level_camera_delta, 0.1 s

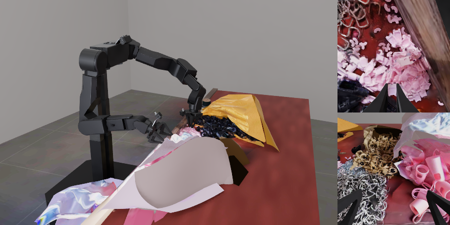R -8 721 1589, 86 38 -35, -37 0 -93, 100. L 138 774 1882, -12 99 -11, -65 1 76, 12. Camera 819, 0 34 94, 100 0 0

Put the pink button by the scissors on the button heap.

R500500500500500500499 L497510497500499501497
